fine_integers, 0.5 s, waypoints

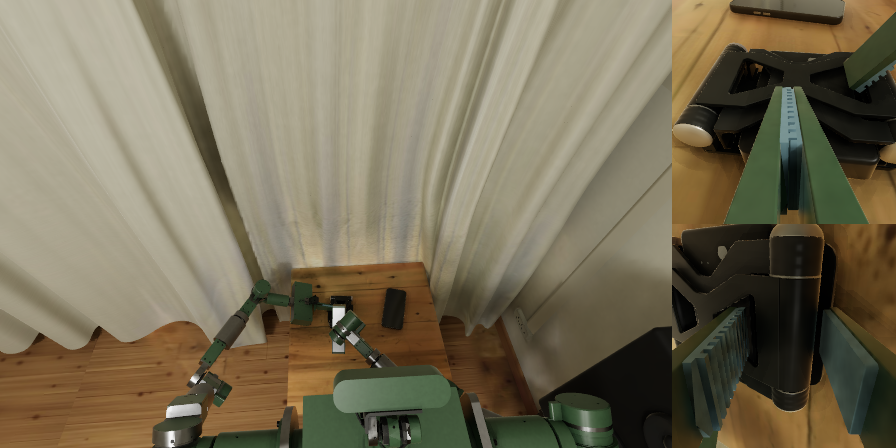R 475 62 33, 53 -5 -84, -84 6 -54, 36. L 537 98 37, 0 -91 -42, -100 0 1, 0. Camera -87 66 1293, 64 -1 -77, -4 -100 -3
47519,6156,3263,-18415,19789,-5860,3639,53730,9760,3740,15265,-15117,9684,0

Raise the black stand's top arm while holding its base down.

47640,6453,3077,-18368,19851,-5912,0,53759,9851,3539,15284,-15107,9680,0
